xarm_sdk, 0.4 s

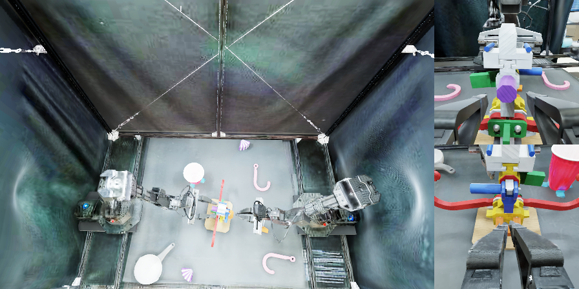R -22 -89 122, 13 92 -37, 99 -14 0, 0. L -3 14 130, -11 -99 -3, -99 11 0, 43. Camera -219 16 1240, 44 -1 -90, 1 -100 1
right.set_servo_cartesian([-21.8, -89.2, 121.8, 180.0, -68.6, 82.2])
right.set_gripper_position(0)
left.set_servo_cartesian([-3.2, 13.9, 129.8, 177.4, -88.0, -93.8])
left.set_gripper_position(604)

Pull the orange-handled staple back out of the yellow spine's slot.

right.set_servo_cartesian([-21.8, -89.2, 121.8, 179.9, -68.6, 82.3])
left.set_servo_cartesian([-1.4, 21.1, 145.5, 194.9, -88.9, -113.5])
left.set_gripper_position(609)
